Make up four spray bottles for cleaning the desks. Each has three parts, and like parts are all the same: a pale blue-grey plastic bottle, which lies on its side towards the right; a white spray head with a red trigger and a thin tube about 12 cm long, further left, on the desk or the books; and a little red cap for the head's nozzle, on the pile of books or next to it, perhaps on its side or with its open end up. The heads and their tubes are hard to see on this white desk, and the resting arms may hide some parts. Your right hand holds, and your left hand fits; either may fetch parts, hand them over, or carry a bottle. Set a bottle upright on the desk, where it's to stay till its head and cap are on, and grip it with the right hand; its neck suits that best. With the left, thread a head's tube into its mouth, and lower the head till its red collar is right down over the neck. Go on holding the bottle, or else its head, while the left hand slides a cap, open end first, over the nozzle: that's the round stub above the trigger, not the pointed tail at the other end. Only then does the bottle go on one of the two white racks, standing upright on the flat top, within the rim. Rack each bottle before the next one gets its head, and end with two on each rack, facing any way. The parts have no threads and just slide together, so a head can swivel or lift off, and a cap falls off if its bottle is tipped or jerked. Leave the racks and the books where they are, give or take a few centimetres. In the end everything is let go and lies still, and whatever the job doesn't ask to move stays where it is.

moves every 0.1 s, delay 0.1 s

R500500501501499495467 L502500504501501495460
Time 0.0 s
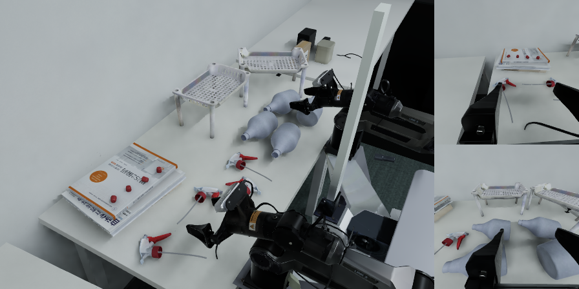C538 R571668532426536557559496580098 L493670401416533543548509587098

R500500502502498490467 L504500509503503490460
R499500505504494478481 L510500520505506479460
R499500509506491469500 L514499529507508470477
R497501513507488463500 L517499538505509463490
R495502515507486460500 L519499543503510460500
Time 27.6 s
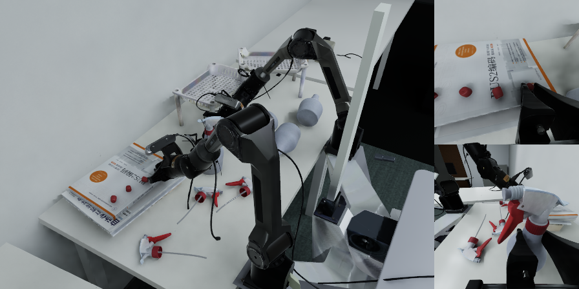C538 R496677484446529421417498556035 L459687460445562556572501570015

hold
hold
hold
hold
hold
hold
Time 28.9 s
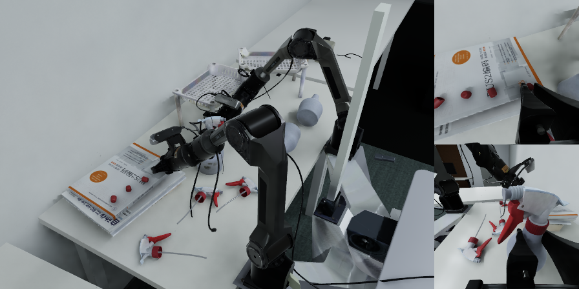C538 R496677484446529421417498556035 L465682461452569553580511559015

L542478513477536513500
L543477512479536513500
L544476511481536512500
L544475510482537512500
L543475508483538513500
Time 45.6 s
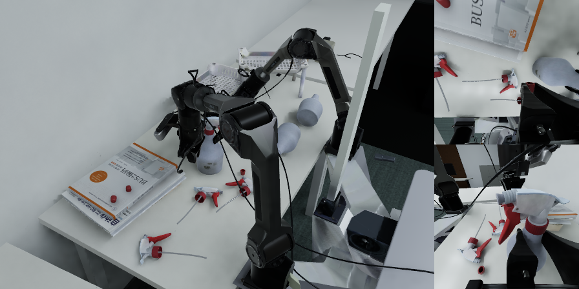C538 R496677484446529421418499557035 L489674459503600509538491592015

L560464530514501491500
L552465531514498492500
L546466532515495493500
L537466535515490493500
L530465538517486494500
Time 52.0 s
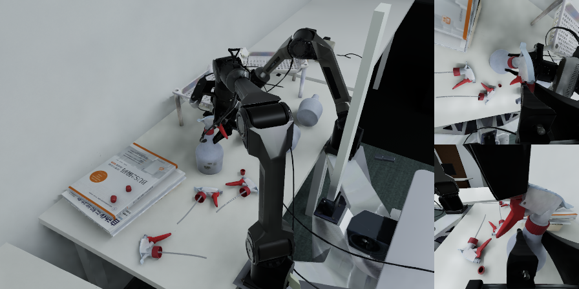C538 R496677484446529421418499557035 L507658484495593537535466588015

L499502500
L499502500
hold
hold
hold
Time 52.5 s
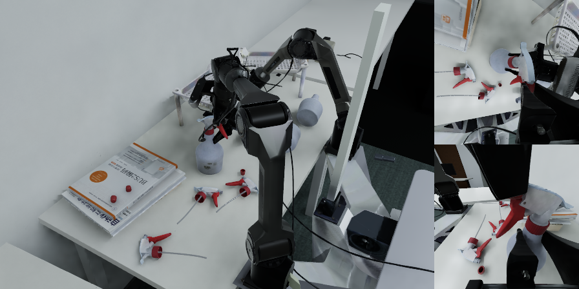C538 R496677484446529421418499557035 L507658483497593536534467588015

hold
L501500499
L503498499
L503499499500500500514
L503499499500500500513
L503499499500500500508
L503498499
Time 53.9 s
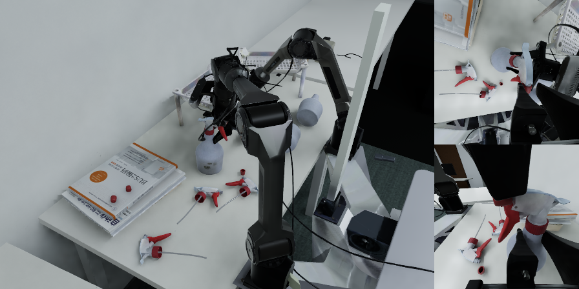C538 R496677484446529421418499557035 L507658482498594534534468588027

L506484495
L507487495
L508488495
L510489495
L509491496
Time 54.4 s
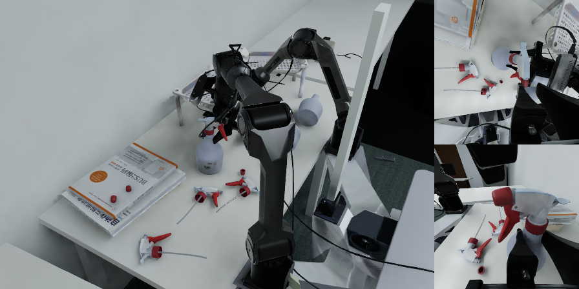C538 R496677484446529421418499557035 L508653480497593536534468588027

L507494497
L505496497
L504496498
L504496498
L504497498
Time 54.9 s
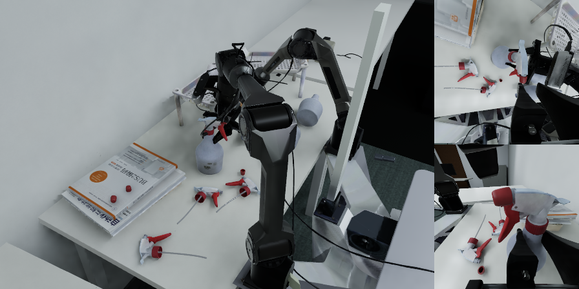C538 R496677484446529421418499557035 L509652480497593536534467588027

L502498499
hold
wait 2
L503498498
R501499499 L505496496
R498490501500501500490 L507495495
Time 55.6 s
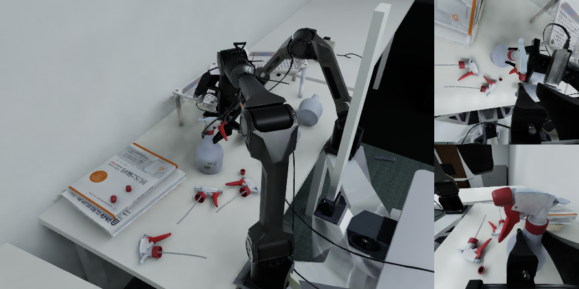C538 R496677484446529421418499557035 L510651479497593536534467588027

R496481503500502500490 L507494495
R491462510500506500490 L504496497
R486444516500510501490 L502499498
R483424523500514503490
R482408525498517506490
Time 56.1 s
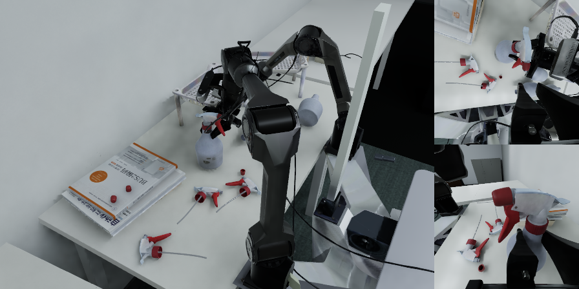C538 R493671490439537430425502566035 L512650478497593536534467588027

R486406526497518507490 L501504501499500498500
R491410527497518506490 L501507501498499497500
R497420527497517506490 L504529500492498490507
R501427527497517506490 L506551500486496482507
R505437529498516507490 L510575500480493473500
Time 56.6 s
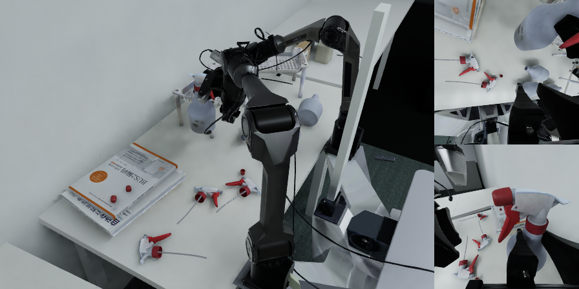C538 R488647502423537448445501583035 L513653478501595532532469590032

R507443530498516507490 L512587498477491468500
R510451534499516507490 L513588497478488465500
R512456537499517507490 L513584496480486465500
R516464543499518507490 L511564497486487472500
R519471547499518506490 L509546498490489479500
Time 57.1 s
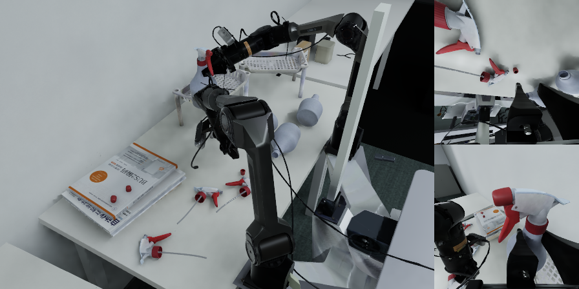C538 R490634521410535474472499596035 L518690476542591506504491600034

R523476553500519505490 L505524500496494488500
R526477557499520505490 L502510501499497494500
R531477562500522505490 L500504501500499497500
R534478565500522505490 L499503501
R538477566500522505490 L499503501
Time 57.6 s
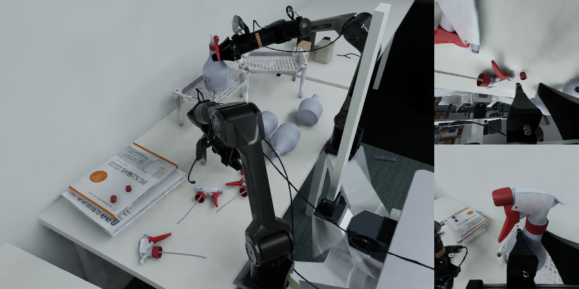C538 R499634546407537502501498600035 L520695476549587504499495600034

R540477566501521506490 L499503501
R542476565502520506490 L500502501
R543476564502519506490
R543475561502518506490
R542474560503517506490
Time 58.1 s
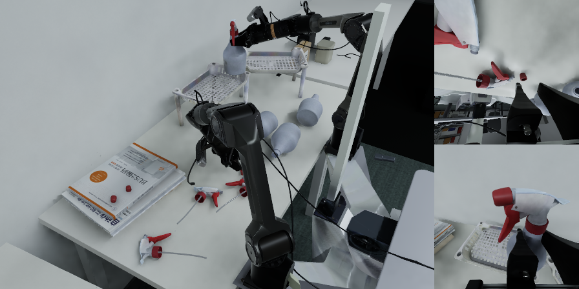C538 R517634578413537534535497594034 L520696476551586505499495600034

R538476555503514506490
R536478550503512505490
R530481542503509505490
R524483536503506505490
R518486528503503505490
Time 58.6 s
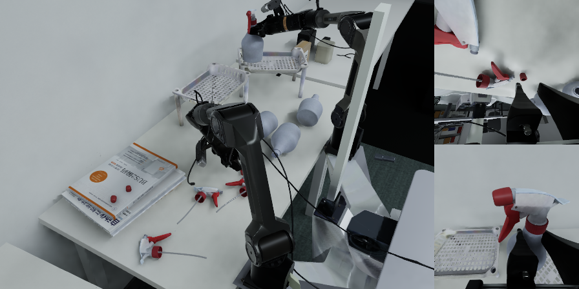C538 R535635603424537554557496582034 L520696476551586505498495600034

R514487524503502505490
R508488518503500505490
R504489513503498506490
R500491507503497506490
R498492503504496506490
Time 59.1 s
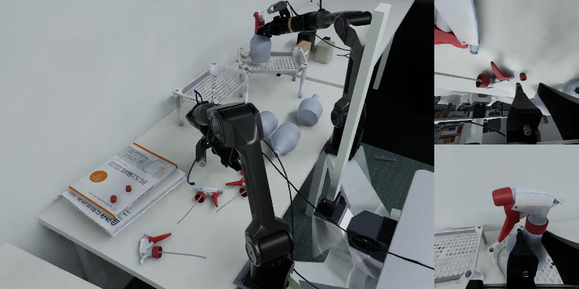C538 R543641615429538560563497577034 L520696476551586505499495600034

R495493499504496506490
R493496496504496506490
R492499494504496506490
R492499494504496506490
R492497494504496506490
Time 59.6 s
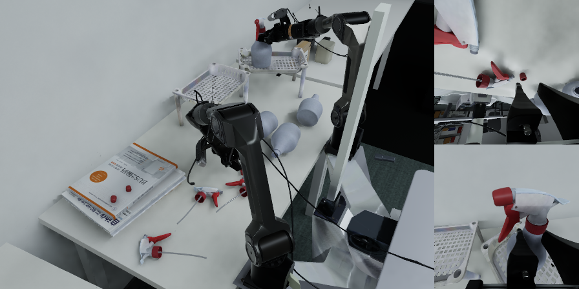C538 R544648616430538560564496577034 L520696476551586505499495600034

R492502495503496505490
R493505495502496505490
R493507495501497504490
R494507495499497503490
R494507495499497502490
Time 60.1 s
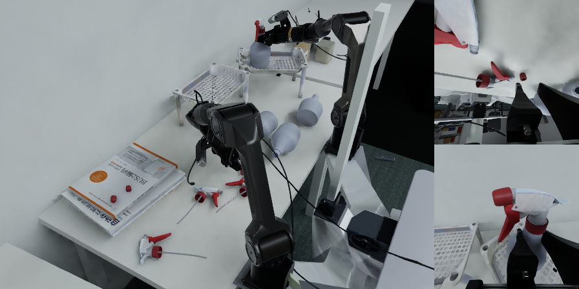C538 R544648616428532561563495577034 L520696476551586505499495600034

R494507495498497502490
R494507495498497502490
R495507495498498502490
R495507495498498502490
R494507495498497502490
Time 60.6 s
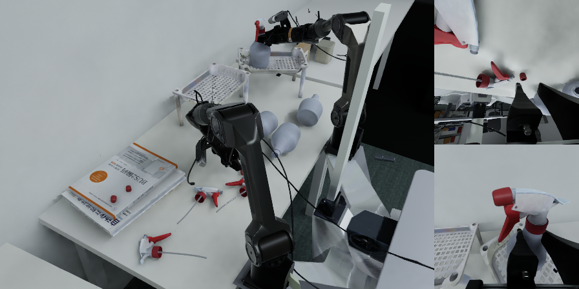C538 R544648616428532561563495577034 L520696476551586505499495600034

R494507495498497502490
R494507495498497502490
R494507495498497501490
R496503496499498501525 L501506500499499500494
R497500498499499501525 L503512500498499500494
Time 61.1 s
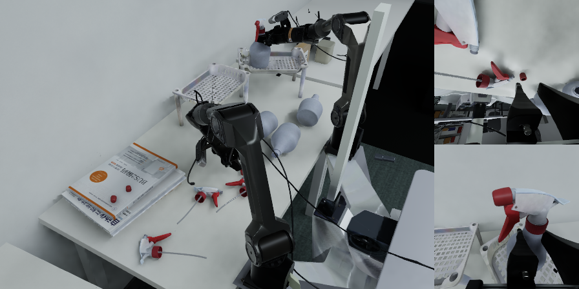C538 R544648616427532561563495578036 L520696476551586505499495600033

R499498499499499501520 L506520501496499499494
R499491500501500501500 L508526502495499500500
R498484499503499503500 L508523503496499500500
R498483500503499503500 L507517504
R497482500504498503500 L504510505
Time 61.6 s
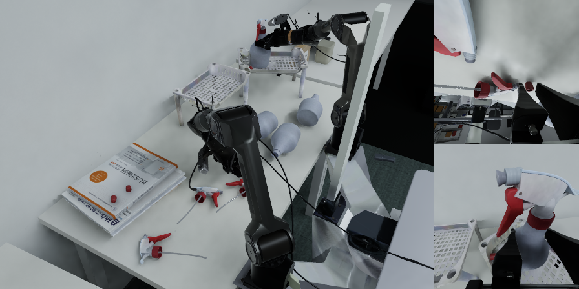C538 R544652616429536560564497577058 L522704475552585499499502600026

R498482500504499503500 L502506505
R503480496504499503500 L501503504
R508478492504499503500 L501503503
R520476482505498504500 L501503503500499501494
R527473472506497507500 L501502503500499501494
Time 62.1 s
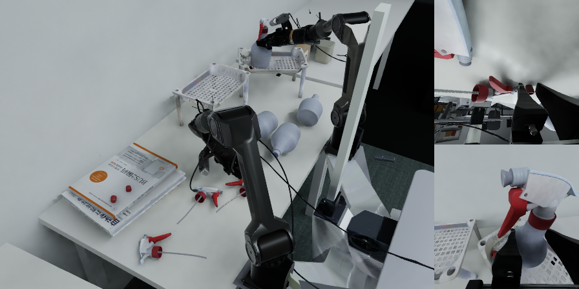C538 R547651616430536562565496576058 L522705475552585499498502600024

R534472468507500509506 L501502503500499501488
R536472468507503510506 L501502502500500501489
R540480480501515509500 L500502501500500501491
R543489492495525508500 L500502500500500501492
R546496499490532509500 L500502500500500500495
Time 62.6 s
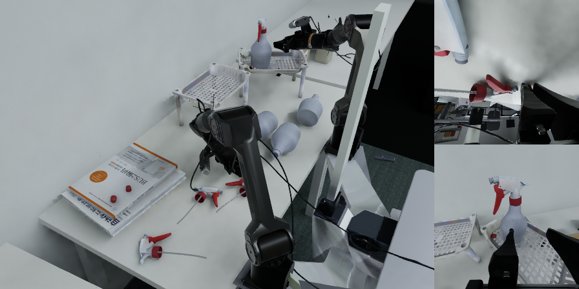C538 R565649606436533569573499568063 L523705476552585500498502600014

R549500501486536511500 L500502500500500500495
R546501499485536516500 L500501500500500500504
R543501496486535519500
R537501493487533522500
R533500491487532524500
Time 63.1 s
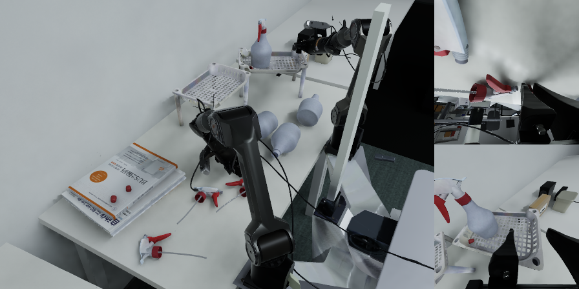C538 R586656606473547584596521519063 L523705476552585500498502600014

R527500490488532526500
R524500489489531528500
R521500487489531528500
R518500487490530529500
R517502485489530528500
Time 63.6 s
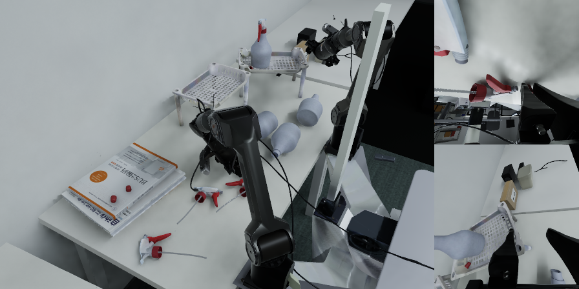C538 R600662600496563578582547466063 L523705476552585500498502600014

R515501485489530527500
R515504480484528524500
R514508476480525522500
R505512470475512516500
R498517467472499511500
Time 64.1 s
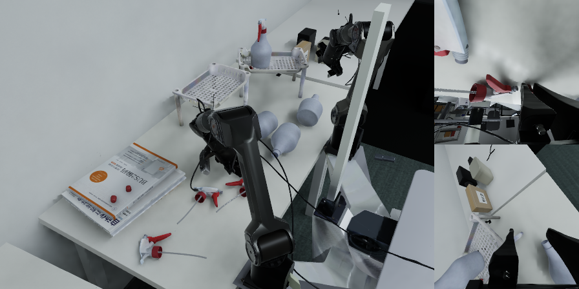C538 R608670589503584555543548424063 L523705476552585500498502600014

R489516471475482507500
R484512477479472506500
R479507485487464507500
R478504490492461509500
R477502494497460511500
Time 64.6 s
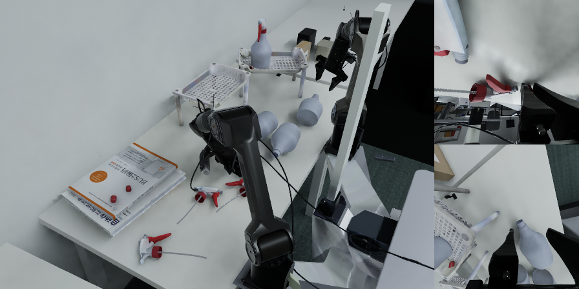C538 R603679573482597513567522429063 L523705476552585500498502600014

R477501496499460512500
R479500498503464512500
R482499500504469512500
R489496505506482508500
R494495509506492504500
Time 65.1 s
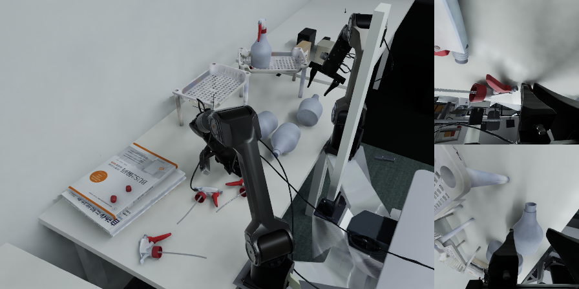C538 R596682568464593495588532466063 L523705476552585500498502600014

R497494511506499501500
R499494512505501501500
R499494512505501501500
R499494511505501501500
R499496509504501500500
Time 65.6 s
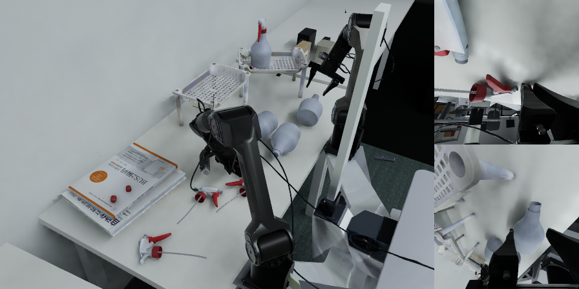C538 R596681569463593495588534468063 L523705476552585500498502600014

R500497507503501500500
R501498505503501499500
R500499503
R500499502
hold
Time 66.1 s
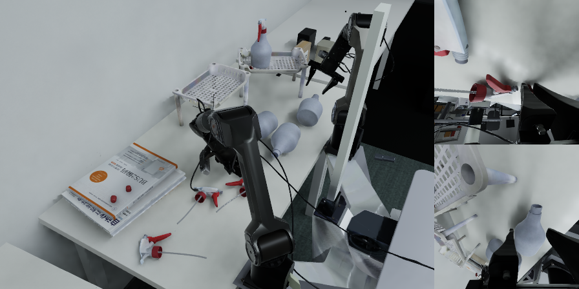C538 R595681571462593498588535468063 L523705476552585500498502600014

hold
hold
hold
hold
hold
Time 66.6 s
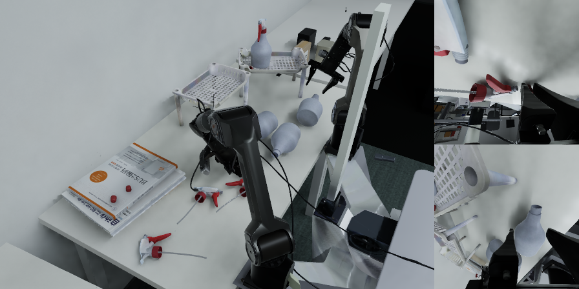C538 R596680571463593499588535468063 L523705476552585500498502600014

R503500502500505498495 L499494500501500501500
R506500504500509496495 L499487500503501501500
R514497510502520491500 L489475498508502505500
R521496514504529488500 L480464496513504510500
R526493518507536487500 L461460491519507519500
R527492521510538487500 L444463487522509526500
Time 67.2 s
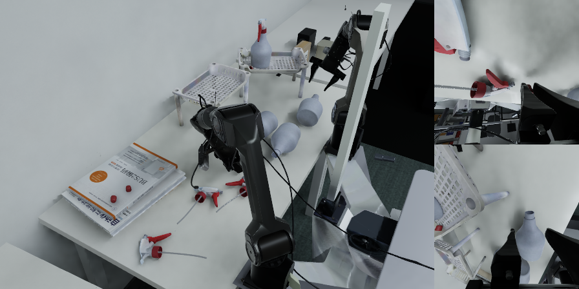C538 R599679575472596510581529449059 L520700477546589507500492600014

R527488526515537489500 L432468484522510532500
R526485530520536491500 L429470483521511535500
R520479537527527493500 L431471482519511537500
R514474543532519493500 L434471481517511537500
R502470546535503491500 L438474481513511536500
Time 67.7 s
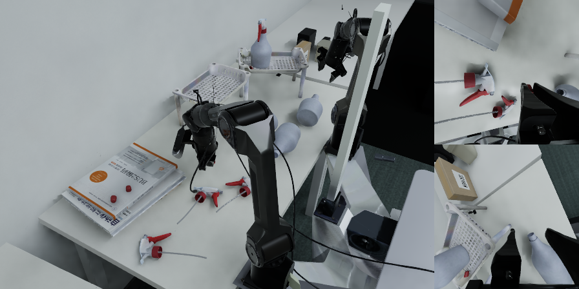C538 R609673587498591542553537424059 L495689472507595531522468592014

R493468547535491488500 L441475480511510535500
R484470540530479484500 L446479480508510534500
R478473534525473481500 L448481480506509534500
R475479527520469477500 L452485480504508532500
R473483523517467475500 L455486480502508531500
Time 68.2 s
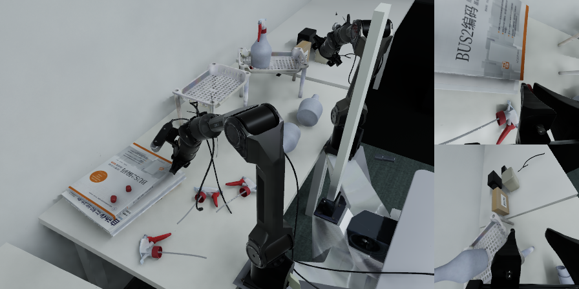C538 R604659604499561579574553460059 L471684464468583546550474582014

R471489519515466474500 L460488480501507528500
R469491516513465473500 L464489481501507526500
R466493513512464475500 L469490482500506524500
R464493512512464476500 L472492483500506522500
R461491510513463480500 L478498486499504517500
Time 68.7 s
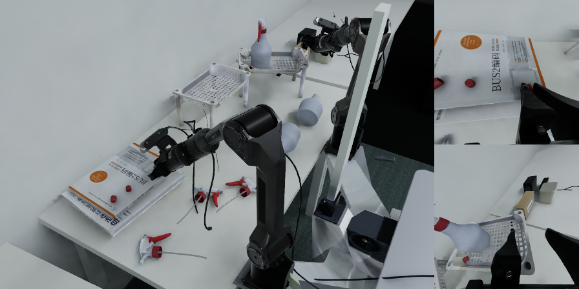C538 R592655610479549585595529507059 L458683458448569550564492577014

R459491509514462482500 L484504489500501511500
R456491505513460486500 L491508493499501506500
R453492501513459489500 L494508494499500503500
R451492496511458494500 L496506495
R451492493510458498500 L498507494
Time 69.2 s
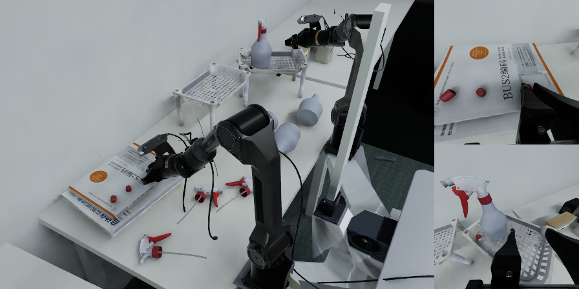C538 R574650612443540572580505560059 L454685457441561553567500575014

R458493490507463502500 L499508493
R465494489505468504500 L500509492
R480498492503480503500 L500509492498499498500
R491500496502489501500 L500509491497499498500
R498502499501495500500 L501509491497499498500
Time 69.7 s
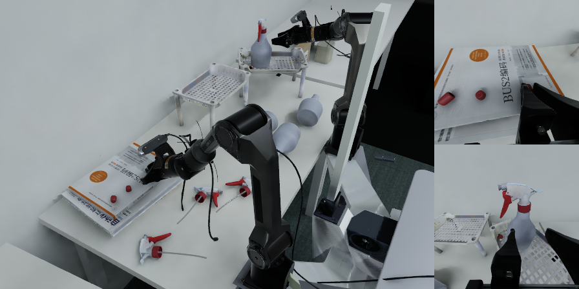C538 R558647609416532543546502589059 L453685457440559554567500574014

R500503501 L501509491497499497500
R501504502 L501509491497499497500
R502504503 L501509491497499497500
R502503503 L501509491497499497500
R502502502 L502508492497499497500
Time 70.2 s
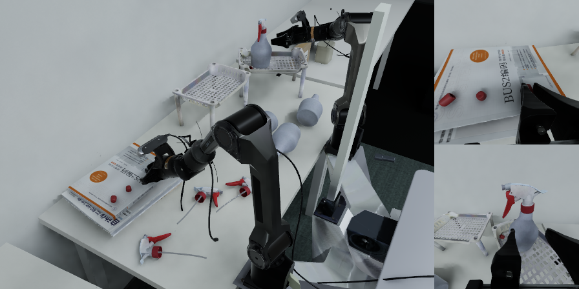C538 R558647609414531541543501590059 L453685457440558554567501574014

R501502501 L502508493498499497500
L502508493498498497500
L502507494498499497500
L502507494498499497500
L502506495498499498500
